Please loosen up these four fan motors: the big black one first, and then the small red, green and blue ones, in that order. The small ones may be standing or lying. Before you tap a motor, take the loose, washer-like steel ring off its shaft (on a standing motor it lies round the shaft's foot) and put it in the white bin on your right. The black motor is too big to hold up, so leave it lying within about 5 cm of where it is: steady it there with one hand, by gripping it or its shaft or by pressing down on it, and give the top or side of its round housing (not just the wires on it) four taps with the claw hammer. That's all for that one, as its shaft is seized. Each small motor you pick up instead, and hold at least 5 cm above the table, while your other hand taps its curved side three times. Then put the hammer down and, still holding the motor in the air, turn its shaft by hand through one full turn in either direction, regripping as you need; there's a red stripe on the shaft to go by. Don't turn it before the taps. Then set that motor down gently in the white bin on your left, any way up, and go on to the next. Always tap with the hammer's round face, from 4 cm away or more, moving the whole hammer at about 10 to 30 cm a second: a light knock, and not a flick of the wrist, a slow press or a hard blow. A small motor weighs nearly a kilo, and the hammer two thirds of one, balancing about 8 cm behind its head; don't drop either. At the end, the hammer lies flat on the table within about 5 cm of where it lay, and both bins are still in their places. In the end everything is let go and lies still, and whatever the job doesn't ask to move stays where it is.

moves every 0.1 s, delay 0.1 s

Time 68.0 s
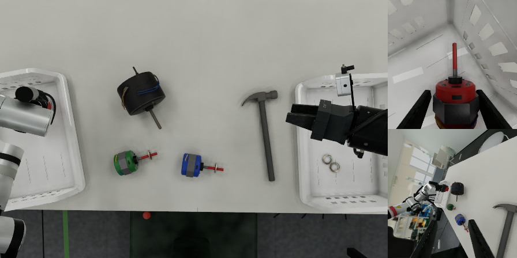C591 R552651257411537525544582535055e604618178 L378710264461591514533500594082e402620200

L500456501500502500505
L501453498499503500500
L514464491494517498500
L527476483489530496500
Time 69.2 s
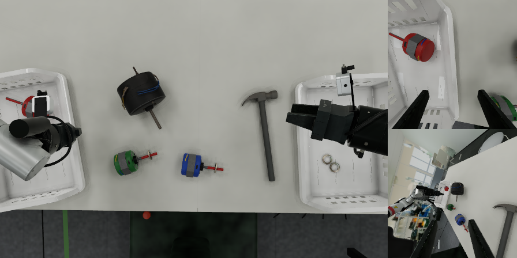C591 R553651257411537525544582535055e604618178 L409692245492599512600507504088e384603187

L535505475499538494500
L536505476500539494500
L535505476501538494500
L536505476503538493500
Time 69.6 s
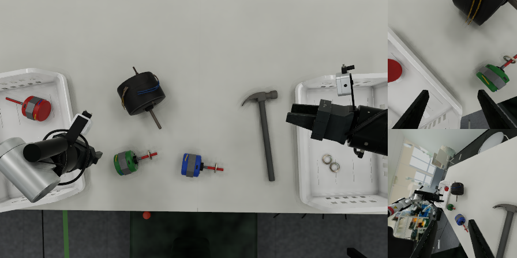C591 R553651257411537525544582535055e604618178 L423694235508599511585499448088e382601185

L536505476505537493500
L535505475506537494500e501504494
L531504479506532495500
L527503482505525494500
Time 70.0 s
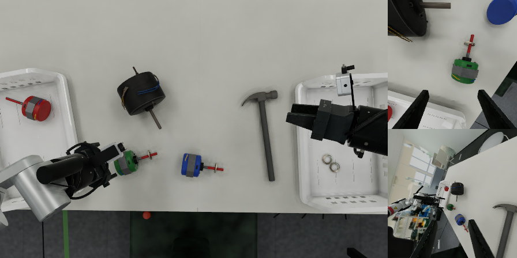C591 R553651257411537525544582535055e604618178 L437696225523597510545499411088e381601184

L515501490503513497500
L505500497501503499500
hold
hold
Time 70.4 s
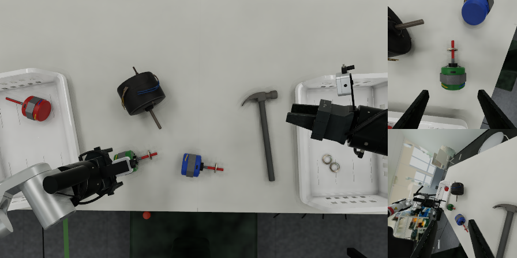C591 R553651257411537525544582535055e604618178 L442697222528596509529500404088e382602184

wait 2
L504512501
L507525502
L509530503
L509529504
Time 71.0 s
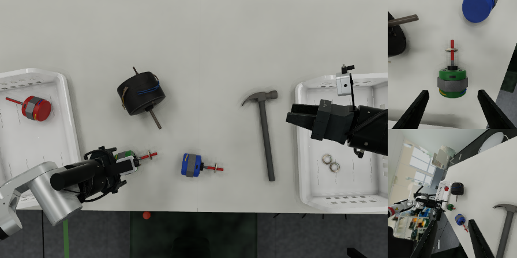C591 R553651257411537525544582535055e604618178 L444703222528596509529500404088e385606184

L508526504
L507523503
L505512502500500500467
L502503501500500500467
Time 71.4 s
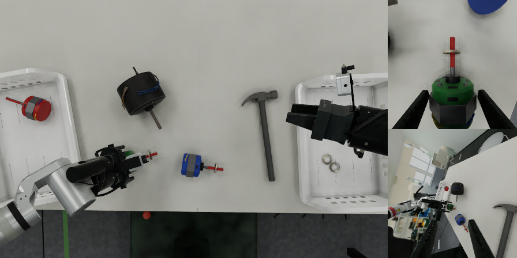C591 R553651257411537525544582535055e604618178 L447713223528595509529500404082e390614184

L499500501500500500480
L499500501500500500487
L499500501500500501486
L499500500500500501486
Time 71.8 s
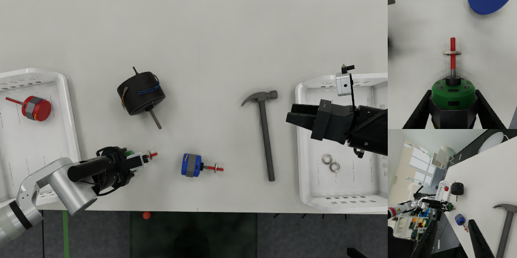C591 R553651257411537525544582535055e604618178 L447713223528595509529500404070e390614184

L500500500
hold
R485503500 L500485501
R470506500 L500469501
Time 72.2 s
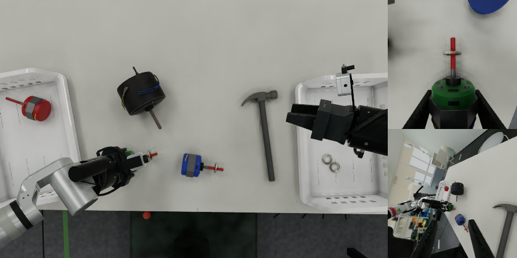C591 R552651257411538525545582535055e603619178 L447713223527596508529500404070e390614184

R454508497 L511457508503498497490
R447509497 L520454512504496495490
R453507497 L536461520507492492490
R462505497 L547470527510488490490
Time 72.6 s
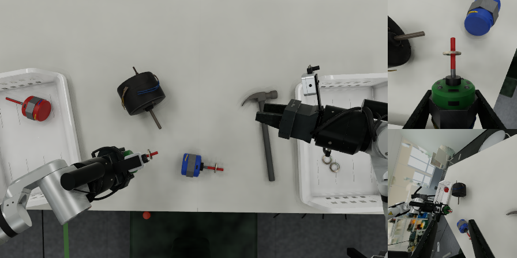C591 R535655258411538526545582535055e599623178 L451698225530595513534502406070e387610184

R479503498 L555473528510487487490
R492500498 L556472527509488487490
L555472528509488487490
L557471528509488486490
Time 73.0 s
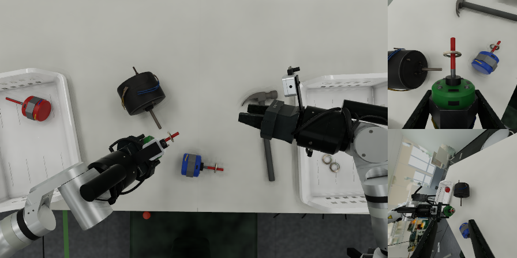C591 R528656257411538525545582535055e596625179 L468689234538588528550506414070e393618182

L557470528508489486490
L556469529508489485490
L554470530508489485490e548527496
L553471528507490485490e551524496
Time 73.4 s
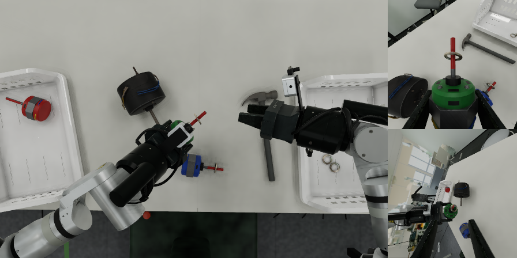C591 R528656257411537525545582535055e596625179 L492678246547575546567504426070e410631181

L545474522506492487490
L536478519505494489490
L520486511503497493490
L509490505502499497490
